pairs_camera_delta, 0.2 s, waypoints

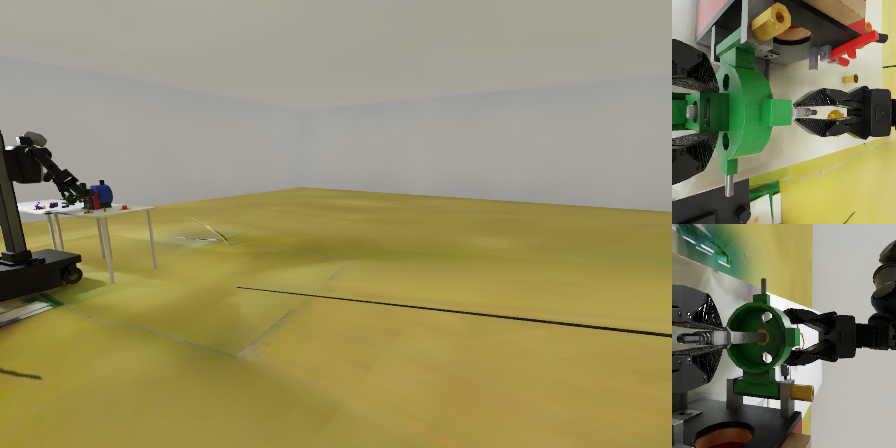R -2687 -256 3274, -87 16 47, 44 -19 88, 14. L -2801 -270 3329, 63 76 -16, -44 18 -88, 38. Camera 562, 0 -98 -21

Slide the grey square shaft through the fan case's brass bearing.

R: position x=-8 y=-1 z=+4 rotation rx=+0.3 ry=-0.2 rz=+0.1 grip=-3 | L: position x=-1 y=+0 z=+0 rotation rx=-0.2 ry=+0.1 rz=+0.0 grip=-38
